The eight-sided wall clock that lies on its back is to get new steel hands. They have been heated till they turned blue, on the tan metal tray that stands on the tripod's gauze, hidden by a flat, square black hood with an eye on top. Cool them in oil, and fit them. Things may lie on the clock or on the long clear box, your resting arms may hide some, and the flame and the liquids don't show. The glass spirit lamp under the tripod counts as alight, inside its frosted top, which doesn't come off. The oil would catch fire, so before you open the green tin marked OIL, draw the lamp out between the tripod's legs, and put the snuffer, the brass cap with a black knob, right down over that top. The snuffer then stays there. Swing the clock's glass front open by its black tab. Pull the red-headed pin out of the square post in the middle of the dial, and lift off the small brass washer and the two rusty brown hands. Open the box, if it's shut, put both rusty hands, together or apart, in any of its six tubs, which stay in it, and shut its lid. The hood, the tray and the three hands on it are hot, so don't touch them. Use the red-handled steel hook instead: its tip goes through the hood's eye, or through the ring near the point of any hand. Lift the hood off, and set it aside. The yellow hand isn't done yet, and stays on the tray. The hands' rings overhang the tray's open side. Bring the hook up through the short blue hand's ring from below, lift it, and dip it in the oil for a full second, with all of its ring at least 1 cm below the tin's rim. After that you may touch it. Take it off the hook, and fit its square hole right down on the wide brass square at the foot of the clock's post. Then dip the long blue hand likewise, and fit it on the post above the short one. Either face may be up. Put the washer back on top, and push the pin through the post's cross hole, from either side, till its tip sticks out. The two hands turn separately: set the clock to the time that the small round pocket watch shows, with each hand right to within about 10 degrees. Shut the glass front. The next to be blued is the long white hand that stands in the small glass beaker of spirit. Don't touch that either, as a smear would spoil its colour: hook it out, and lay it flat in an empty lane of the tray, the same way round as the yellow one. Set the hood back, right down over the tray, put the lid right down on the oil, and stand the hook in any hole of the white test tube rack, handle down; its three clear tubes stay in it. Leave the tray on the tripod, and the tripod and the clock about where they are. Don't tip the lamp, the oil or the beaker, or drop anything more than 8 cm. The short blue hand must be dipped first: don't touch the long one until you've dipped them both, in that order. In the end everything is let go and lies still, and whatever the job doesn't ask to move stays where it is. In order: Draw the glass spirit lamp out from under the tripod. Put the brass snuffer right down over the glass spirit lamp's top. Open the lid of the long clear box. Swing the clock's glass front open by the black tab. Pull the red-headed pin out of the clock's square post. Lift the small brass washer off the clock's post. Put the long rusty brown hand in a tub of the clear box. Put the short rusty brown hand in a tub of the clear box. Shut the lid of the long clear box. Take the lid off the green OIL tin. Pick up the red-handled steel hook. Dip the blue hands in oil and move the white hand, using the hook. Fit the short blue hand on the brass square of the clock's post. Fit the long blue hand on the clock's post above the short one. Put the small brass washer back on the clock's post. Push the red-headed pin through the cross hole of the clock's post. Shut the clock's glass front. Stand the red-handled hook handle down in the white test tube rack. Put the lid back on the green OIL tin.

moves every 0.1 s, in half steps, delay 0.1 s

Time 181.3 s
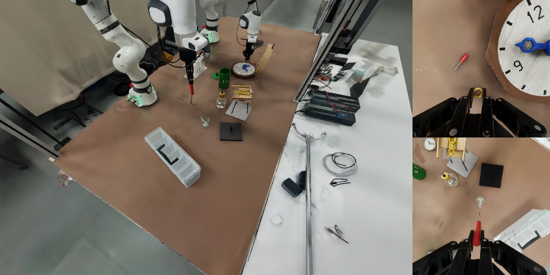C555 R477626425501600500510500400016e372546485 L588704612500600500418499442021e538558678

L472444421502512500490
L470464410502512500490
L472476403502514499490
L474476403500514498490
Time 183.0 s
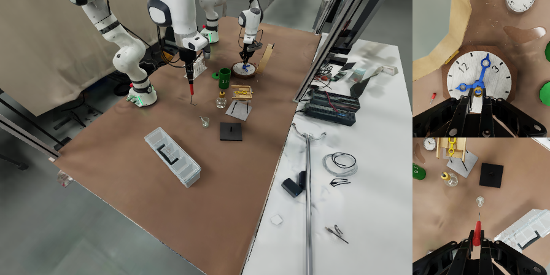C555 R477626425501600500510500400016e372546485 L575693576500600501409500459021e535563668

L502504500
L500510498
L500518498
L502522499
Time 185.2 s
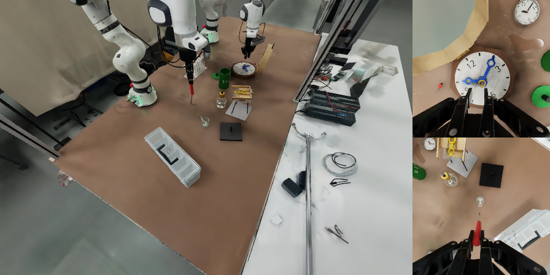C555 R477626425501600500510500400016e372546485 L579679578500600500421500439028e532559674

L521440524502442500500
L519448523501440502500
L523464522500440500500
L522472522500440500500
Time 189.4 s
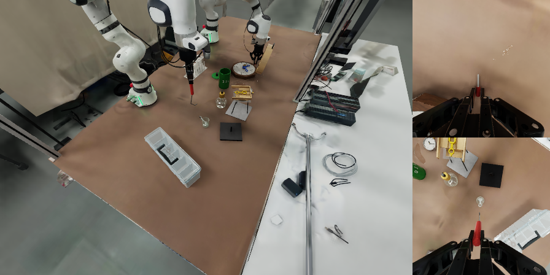C555 R477626425501600500510500400016e372546485 L605712603500600500600500491008e541569665

L500502498500500500493
L500502498500500500492
L500472500500500500492
L500442500
L496416501500512500493
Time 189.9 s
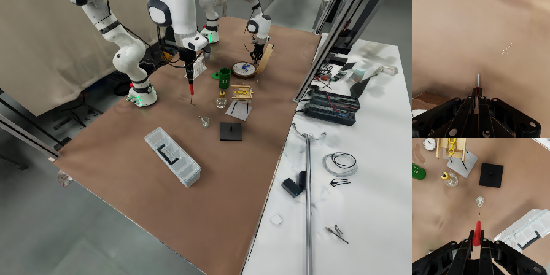C555 R477626425501600500510500400016e372546485 L605707602500600499600500491008e540567667

L489418503500524500493
L482446500498540500493
L478464497497554497493
L475472494497560497493
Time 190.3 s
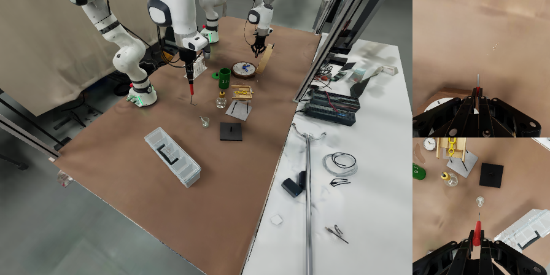C555 R477626425501600500510500400016e372546485 L602694601500600498593499462008e536560674

L476472496497562497493
L477474494496562499493
L476478496496562499493
L477482494497562497493
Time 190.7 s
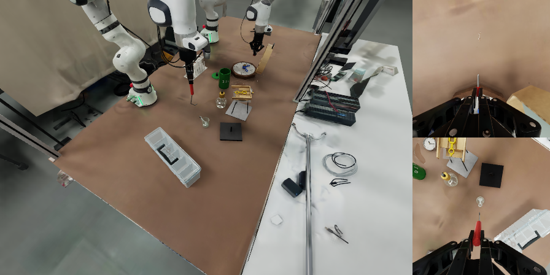C555 R477626425501600500510500400016e372546485 L597689599500600495565496424008e535557679

L477484494495562495493
L477488494495562495493
L476492496495562495493
L479492495497562495493
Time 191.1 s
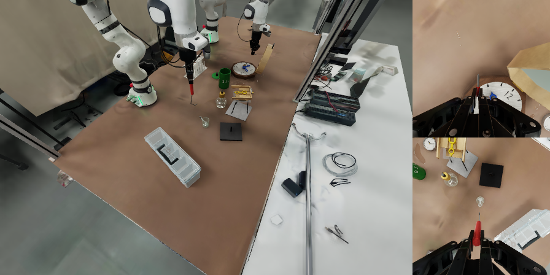C555 R477626425501600500510500400016e372546485 L592687597500600492522492403008e534555682

L477492494496562493493
L477494494496564493493
L477496494496564493493
L479498495498562493493
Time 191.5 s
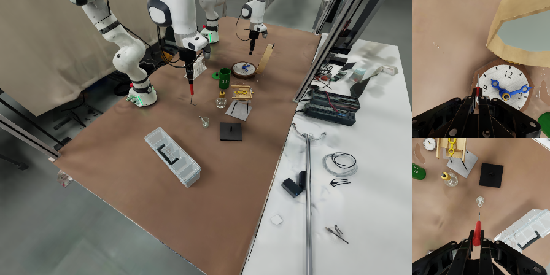C555 R477626425501600500510500400016e372546485 L587686595500599489473490404008e533554684

L479500493498562493493
L477504494496562491493
L477506494496562491493
L476510496496562491493
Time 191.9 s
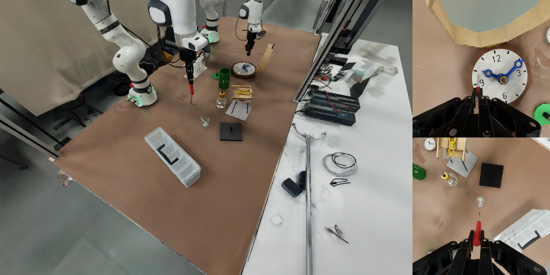C555 R477626425501600500510500400016e372546485 L582687593501599487431491428008e533553684

L479510495496562491493
L479516493496562491493
L479522493497560489493
L481522493496552491493
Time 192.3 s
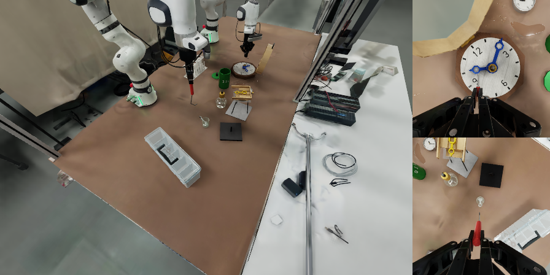C555 R477626425501600500510500400016e372546485 L577690591501599484406495467008e533554684

L484520496498544491493
L491518496499532494493
L494520490499520496493
L499512494499510498493
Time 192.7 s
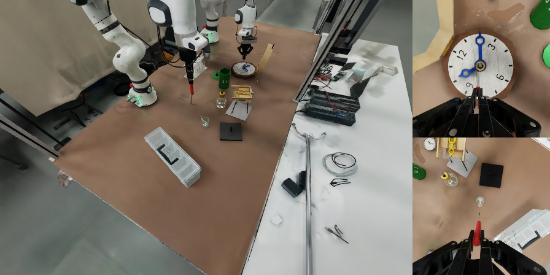C555 R477626425501600500510500400016e372546485 L574694590501599483400499492008e535555683

L502504499
L501496502
hold
hold
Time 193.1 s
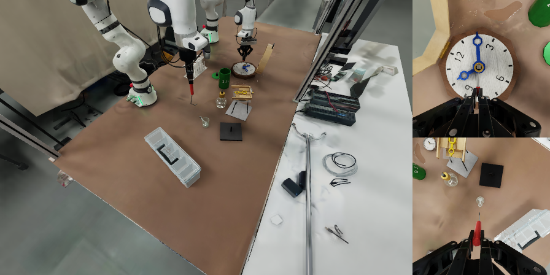C555 R477626425501600500510500400016e372546485 L574695590501598483400500493008e536555682

hold
hold
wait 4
L503506497500504500493
L504512493502508500493
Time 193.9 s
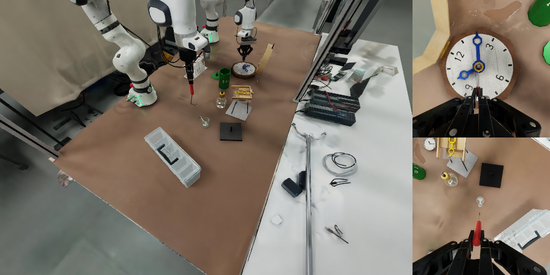C555 R477626425501600500510500400016e372546485 L574695590501599483400500494008e536556682

L507516489502508500493
L507516487502508500493
L504508493
L501504496
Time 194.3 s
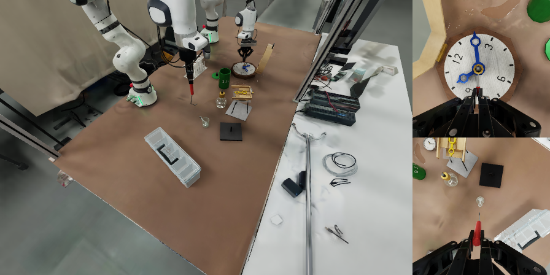C555 R477626425501600500510500400016e372546485 L575697588500599484400500499008e538557680

hold
hold
hold
hold
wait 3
